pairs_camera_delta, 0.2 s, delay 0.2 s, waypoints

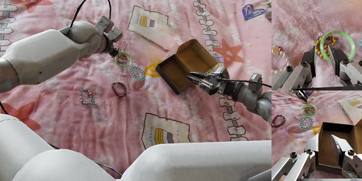R 207 -57 893, -75 -33 57, 63 -63 46, 24. L -82 -165 984, 23 -1 97, 75 64 -17, 21. Camera 873, 18 -45 -87

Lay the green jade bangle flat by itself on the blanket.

R: position x=+1 y=+0 z=+0 rotation rx=+0.1 ry=+0.1 rz=+0.0 grip=+1 | L: position x=+2 y=+7 z=+31 rotation rx=-0.4 ry=-0.2 rz=+0.1 grip=+1
